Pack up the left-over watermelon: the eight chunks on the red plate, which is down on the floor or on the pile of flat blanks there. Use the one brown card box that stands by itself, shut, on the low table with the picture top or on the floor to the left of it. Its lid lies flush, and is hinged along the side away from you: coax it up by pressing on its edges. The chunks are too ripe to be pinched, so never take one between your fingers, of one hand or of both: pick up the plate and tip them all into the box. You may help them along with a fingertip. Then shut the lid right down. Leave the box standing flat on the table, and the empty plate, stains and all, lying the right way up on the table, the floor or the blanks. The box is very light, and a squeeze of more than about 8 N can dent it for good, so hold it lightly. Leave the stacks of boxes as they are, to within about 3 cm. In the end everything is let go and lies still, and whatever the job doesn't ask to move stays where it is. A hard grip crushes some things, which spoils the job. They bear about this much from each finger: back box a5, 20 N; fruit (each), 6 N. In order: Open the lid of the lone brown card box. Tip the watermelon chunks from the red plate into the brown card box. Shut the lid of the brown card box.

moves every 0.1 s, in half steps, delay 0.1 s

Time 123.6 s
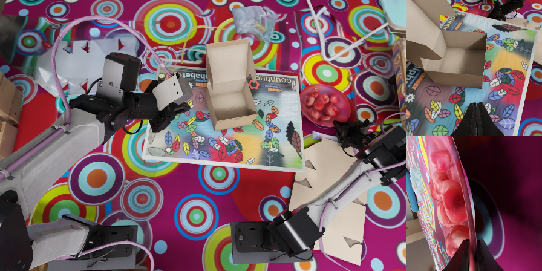C568 R646729356473554579518584449006 L501644324580554527533499406000

R501378506543500520496
R504342513551494519496
R509346516551492513496
R515324517549490509500
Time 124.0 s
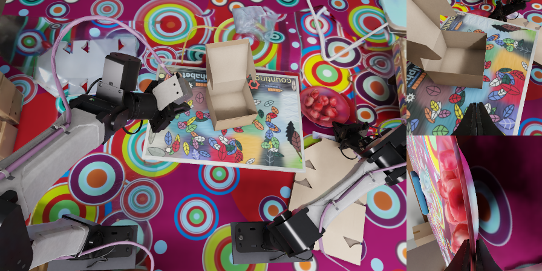C568 R644727355473551582510586450004 L501644324580554527533499406000

R518334524550486503500
R521338530551484499500
R524344537554480495498
R520348536554478495498
